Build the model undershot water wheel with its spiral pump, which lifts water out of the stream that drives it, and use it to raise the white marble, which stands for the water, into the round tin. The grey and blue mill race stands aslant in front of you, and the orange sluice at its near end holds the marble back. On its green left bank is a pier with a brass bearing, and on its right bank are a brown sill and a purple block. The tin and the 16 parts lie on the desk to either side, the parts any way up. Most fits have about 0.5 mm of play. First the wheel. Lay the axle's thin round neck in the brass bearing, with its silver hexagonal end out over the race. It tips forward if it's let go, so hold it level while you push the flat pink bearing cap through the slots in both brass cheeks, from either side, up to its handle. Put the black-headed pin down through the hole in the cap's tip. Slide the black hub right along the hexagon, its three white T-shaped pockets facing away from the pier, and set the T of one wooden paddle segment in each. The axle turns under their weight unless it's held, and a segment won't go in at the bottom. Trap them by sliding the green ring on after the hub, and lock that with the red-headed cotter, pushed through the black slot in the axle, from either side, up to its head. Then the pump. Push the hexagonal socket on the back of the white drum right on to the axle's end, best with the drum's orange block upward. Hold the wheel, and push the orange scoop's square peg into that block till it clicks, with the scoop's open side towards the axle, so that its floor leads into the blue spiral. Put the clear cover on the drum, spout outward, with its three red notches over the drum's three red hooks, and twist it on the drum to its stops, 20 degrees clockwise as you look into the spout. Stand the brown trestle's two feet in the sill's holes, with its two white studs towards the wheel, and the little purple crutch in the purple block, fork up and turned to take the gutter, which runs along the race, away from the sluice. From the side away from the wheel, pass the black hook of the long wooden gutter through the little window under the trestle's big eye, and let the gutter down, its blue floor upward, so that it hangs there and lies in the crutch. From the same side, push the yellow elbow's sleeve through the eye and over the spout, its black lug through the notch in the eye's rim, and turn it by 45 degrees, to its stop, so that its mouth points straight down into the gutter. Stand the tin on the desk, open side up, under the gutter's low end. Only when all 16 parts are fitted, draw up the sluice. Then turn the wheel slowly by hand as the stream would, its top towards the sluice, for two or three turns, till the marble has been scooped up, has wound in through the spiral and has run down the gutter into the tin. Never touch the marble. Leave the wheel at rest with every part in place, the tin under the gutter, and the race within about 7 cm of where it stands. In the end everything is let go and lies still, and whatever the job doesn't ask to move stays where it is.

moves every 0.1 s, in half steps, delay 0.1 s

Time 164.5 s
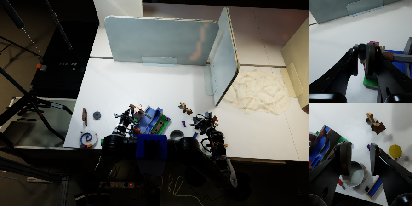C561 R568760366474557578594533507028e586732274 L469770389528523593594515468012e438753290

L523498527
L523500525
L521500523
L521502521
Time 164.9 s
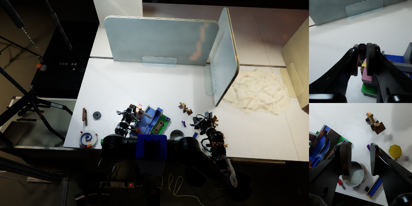C561 R568760366474557578594533507028e586732274 L472769394528523593594515468012e441755295

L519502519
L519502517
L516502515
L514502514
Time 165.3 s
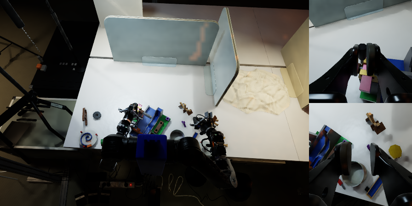C561 R568760366474557578594533507028e586732274 L474769397528522593594515469012e443756299

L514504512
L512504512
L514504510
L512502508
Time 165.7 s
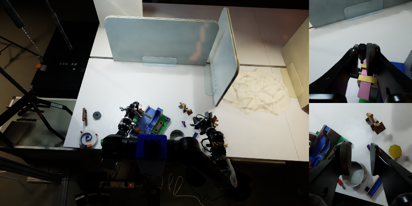C561 R568760366474557578594533507028e586732274 L476769400528522593594515469012e444756301

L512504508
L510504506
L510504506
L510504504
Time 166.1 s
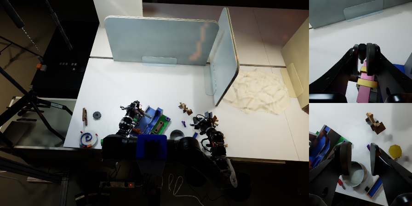C561 R568760366474557578594533507028e586732274 L477769401528522593594515469012e445757303

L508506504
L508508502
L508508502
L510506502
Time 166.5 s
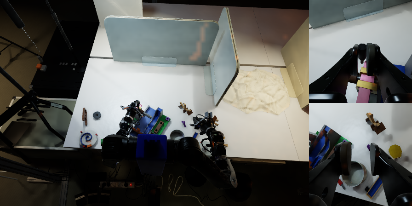C561 R568760366474557578594533507028e586732274 L477770402528523593594515469012e445757304

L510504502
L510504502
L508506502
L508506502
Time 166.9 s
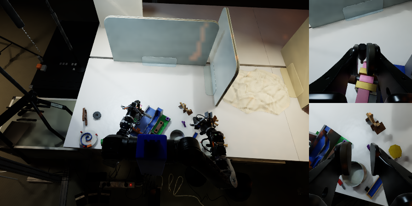C561 R568760366474557578594533507028e586732274 L478770403528523593594515469012e446757304

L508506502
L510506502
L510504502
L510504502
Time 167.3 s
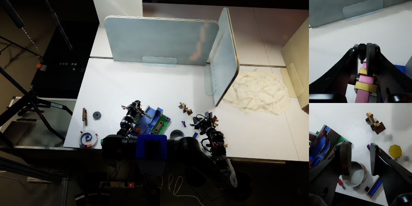C561 R568760366474557578594533507028e586732274 L478771403528523593594515469012e446757305

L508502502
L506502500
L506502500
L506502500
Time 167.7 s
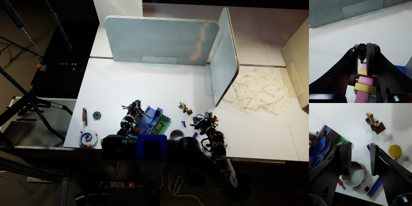C561 R568760366474557578594533507028e586732274 L478771404528523593594515469012e447757305

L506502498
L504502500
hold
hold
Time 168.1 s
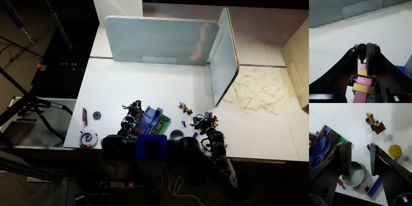C561 R568760366474557578594533507027e586732274 L479772403528523593594514468012e447757305

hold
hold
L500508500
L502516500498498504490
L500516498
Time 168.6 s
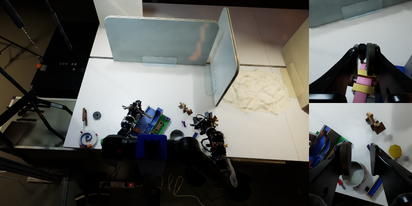C561 R568760366474557578594533507027e586732274 L479773404527524593594516469012e447757305

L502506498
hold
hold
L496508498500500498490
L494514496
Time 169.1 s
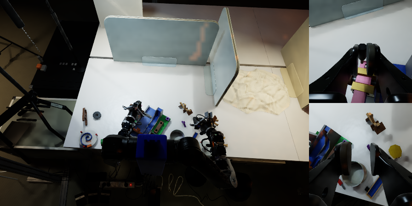C561 R568760366474557578594533507027e586732274 L479774403527524593594516469012e448757305

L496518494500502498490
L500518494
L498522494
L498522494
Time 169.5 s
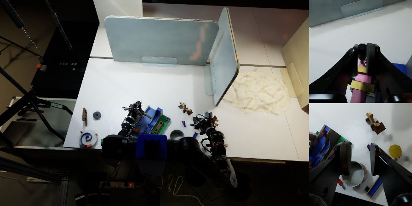C561 R568760366474557578594533507027e586732274 L479776403528522594594515469012e448757305

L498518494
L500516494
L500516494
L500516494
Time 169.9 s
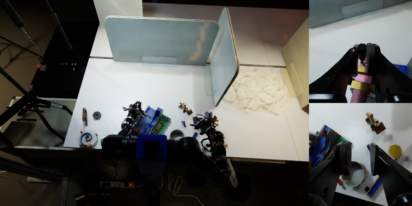C561 R568760366474557578594533507027e586732274 L479776404528520594594515469012e448757305

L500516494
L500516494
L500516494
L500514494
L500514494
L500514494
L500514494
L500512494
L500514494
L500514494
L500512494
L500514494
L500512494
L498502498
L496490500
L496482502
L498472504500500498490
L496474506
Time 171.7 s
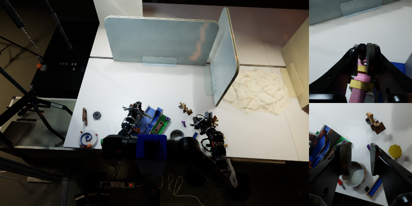C561 R568760366474557578594533507027e586732274 L479776403528526592594514468012e448757305

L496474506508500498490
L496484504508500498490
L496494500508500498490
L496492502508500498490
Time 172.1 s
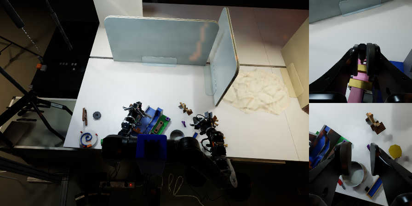C561 R568760366474557578594533507027e586732274 L480776403529525593594513467012e447757305

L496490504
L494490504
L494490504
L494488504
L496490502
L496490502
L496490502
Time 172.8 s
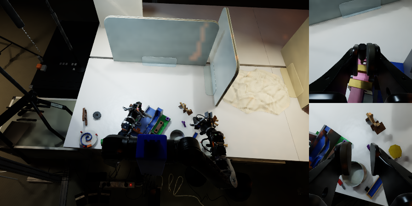C561 R568760366474557578594533507027e586732274 L479776403529524593594514467012e447757305

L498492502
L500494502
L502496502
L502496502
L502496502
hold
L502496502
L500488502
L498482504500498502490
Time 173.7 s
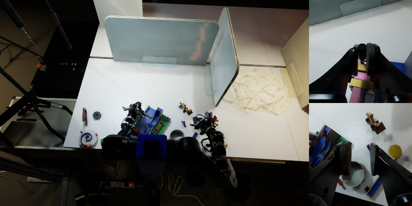C561 R568760366474557578594533507027e586732274 L479775403529523593594514467012e447757305

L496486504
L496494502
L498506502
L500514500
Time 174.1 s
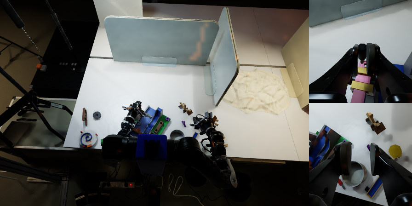C561 R568760366474557578594533507027e586732274 L479773403528523593594514468012e447757305

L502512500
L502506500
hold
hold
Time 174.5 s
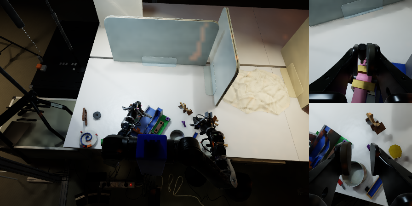C561 R568760366474557578594533507027e586732274 L478774403527523593594515469012e447757305

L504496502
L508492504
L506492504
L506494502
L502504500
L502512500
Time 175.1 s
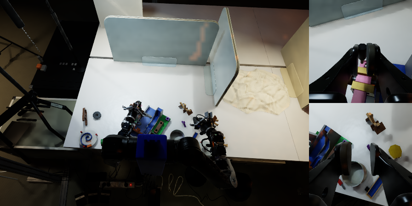C561 R568760366474557578594533507027e586732274 L479774403527523593594515469012e448757305

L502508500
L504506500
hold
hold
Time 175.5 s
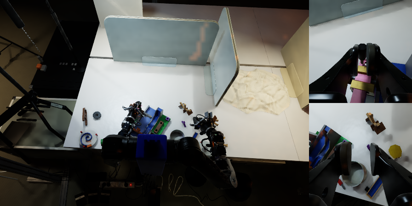C561 R568760366474557578594533507027e586732274 L479775403527524593594515469012e448757305

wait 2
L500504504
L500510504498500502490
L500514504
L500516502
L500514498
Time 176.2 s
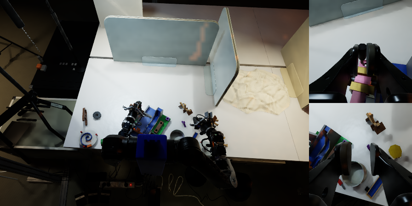C561 R568760366474557578594533507027e586732274 L479776404528522593594515469012e448757306

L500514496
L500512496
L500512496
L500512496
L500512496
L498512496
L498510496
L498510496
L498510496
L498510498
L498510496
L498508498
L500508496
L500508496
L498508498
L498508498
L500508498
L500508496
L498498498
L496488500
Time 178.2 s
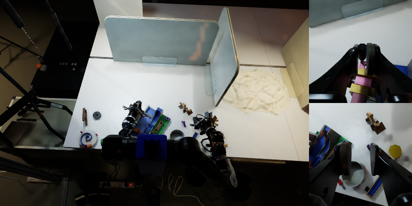C561 R568760366474557578594533507027e586732274 L479776405527523594594515469012e448757307

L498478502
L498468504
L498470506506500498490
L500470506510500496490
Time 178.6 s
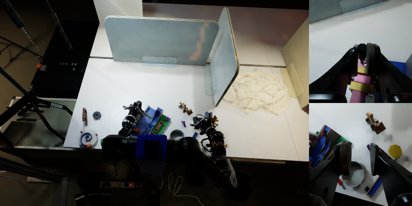C561 R568760366474557578594533507027e586732274 L480776404527528592594515468012e448757306

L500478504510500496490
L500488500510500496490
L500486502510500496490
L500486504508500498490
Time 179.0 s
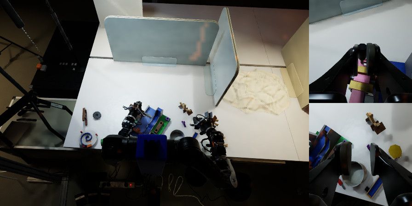C561 R568760366474557578594533507027e586732274 L480776404527527592594515468012e448757306

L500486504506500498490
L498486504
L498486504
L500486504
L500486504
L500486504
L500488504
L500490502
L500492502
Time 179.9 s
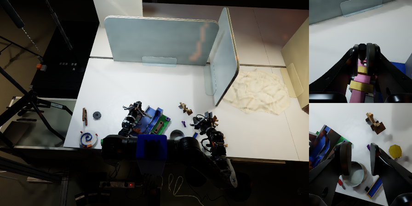C561 R568760366474557578594533507027e586732274 L480776404527525593594515468012e448757306

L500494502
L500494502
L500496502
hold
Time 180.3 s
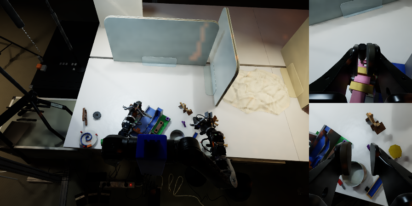C561 R568760366474557578594533507027e586732274 L480775404528525593594515468012e448757306

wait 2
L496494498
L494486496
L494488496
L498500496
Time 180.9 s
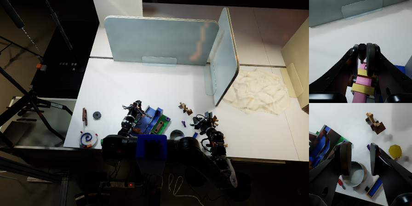C561 R568760366474557578594533507027e586732274 L479772404528523593594515469012e447757306

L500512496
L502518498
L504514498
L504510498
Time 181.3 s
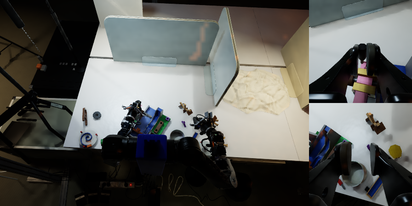C561 R568760366474557578594533507027e586732274 L478774404527524593594515469012e447757306

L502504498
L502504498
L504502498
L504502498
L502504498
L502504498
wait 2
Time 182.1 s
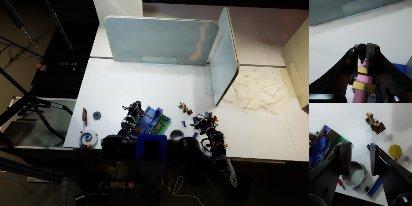C561 R568760366474557578594533507027e586732274 L479774404527524593594515469012e447757305

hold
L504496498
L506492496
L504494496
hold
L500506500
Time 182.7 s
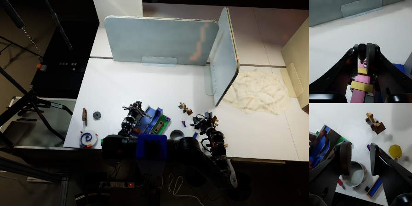C561 R568760366474557578594533507027e586732274 L479773403528524593594515468012e447757305

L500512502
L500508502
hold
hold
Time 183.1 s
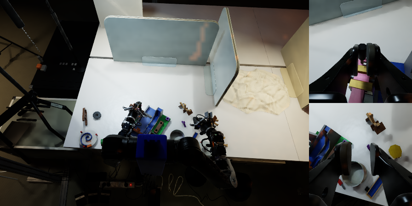C561 R568760366474557578594533507027e586732274 L480775403528525593594515468012e448757305

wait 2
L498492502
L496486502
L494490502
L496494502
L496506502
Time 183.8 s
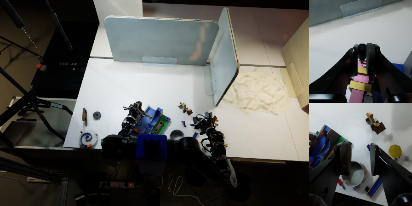C561 R568760366474557578594533507027e586732274 L480774403528524593594515468012e448757305

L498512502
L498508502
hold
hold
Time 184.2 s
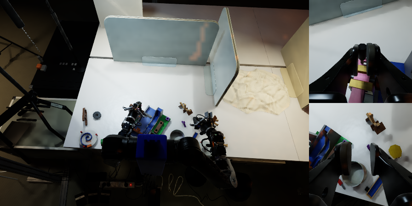C561 R568760366474557578594533507027e586732274 L479775403528525593594515468012e448757305

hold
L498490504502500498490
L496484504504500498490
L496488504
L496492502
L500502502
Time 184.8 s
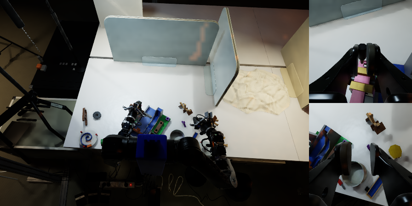C561 R568760366474557578594533507027e586732274 L480774403528523593594514468012e448757305

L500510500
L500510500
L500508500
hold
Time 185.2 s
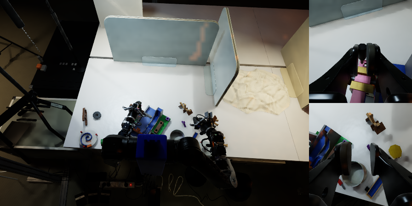C561 R568760366474557578594533507027e586732274 L479775403528523593594514469012e448757305

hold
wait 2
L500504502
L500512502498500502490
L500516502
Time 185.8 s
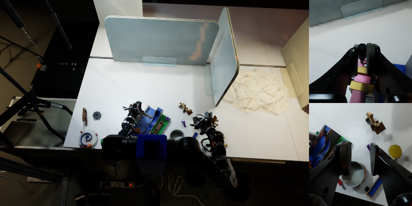C561 R568760366474557578594533507027e586732274 L479775404528523593594514469012e448757306

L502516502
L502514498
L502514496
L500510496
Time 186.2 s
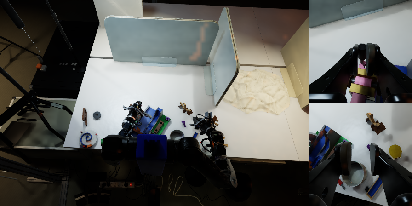C561 R568760366474557578594533507027e586732274 L479776405528521594594515469012e448757306

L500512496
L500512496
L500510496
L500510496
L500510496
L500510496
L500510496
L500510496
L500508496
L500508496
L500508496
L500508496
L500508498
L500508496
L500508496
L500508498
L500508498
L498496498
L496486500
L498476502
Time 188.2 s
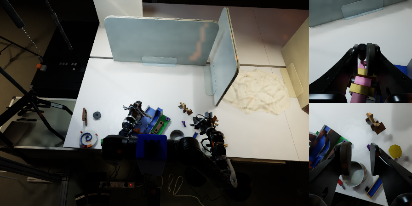C561 R568760366474557578594533507027e586732274 L480776404527524593594515469012e448757306

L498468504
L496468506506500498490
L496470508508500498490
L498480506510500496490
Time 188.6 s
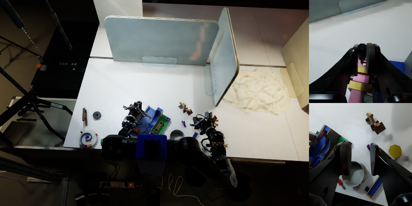C561 R568760366474557578594533507027e586732274 L480776404528528592593515467012e448757306

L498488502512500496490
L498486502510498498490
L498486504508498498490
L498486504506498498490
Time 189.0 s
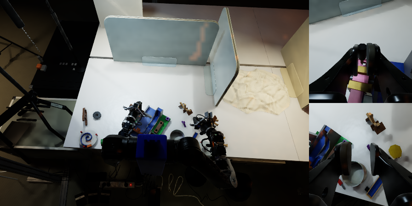C561 R568760366474557578594533507027e586732274 L480776403528526592594514468012e448757306

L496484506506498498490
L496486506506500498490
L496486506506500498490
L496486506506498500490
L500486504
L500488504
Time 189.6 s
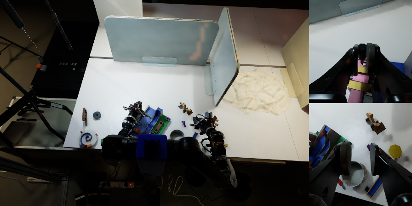C561 R568760366474557578594533507027e586732274 L480776403527526593594515468012e448757306

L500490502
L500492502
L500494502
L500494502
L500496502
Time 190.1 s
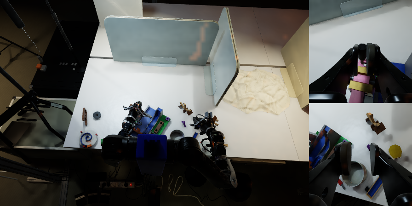C561 R568760366474557578594533507027e586732274 L480775404527525593594515468012e448757306

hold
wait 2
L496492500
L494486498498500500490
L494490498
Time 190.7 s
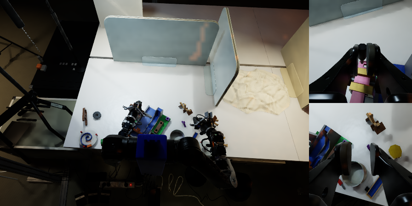C561 R568760366474557578594533507027e586732274 L480773404527524593594515469012e448757306

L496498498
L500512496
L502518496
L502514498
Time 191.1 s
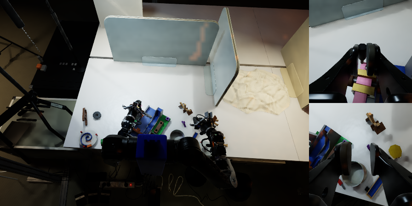C561 R568760366474557578594533507027e586732274 L479773404527524593594515469012e448757306

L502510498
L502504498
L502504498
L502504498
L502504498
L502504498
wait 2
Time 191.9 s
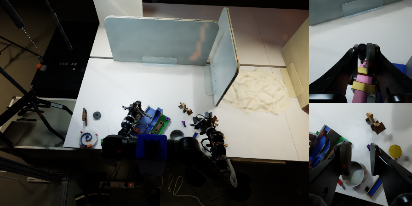C561 R568760366474557578594533507027e586732274 L479774404527525593594515469012e448757306

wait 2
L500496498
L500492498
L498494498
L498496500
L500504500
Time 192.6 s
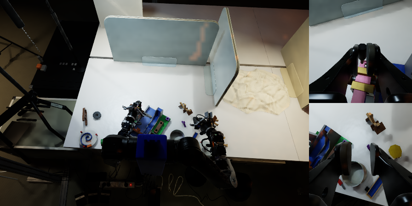C561 R568760366474557578594533507027e586732274 L479774403527525593594515469012e448757305

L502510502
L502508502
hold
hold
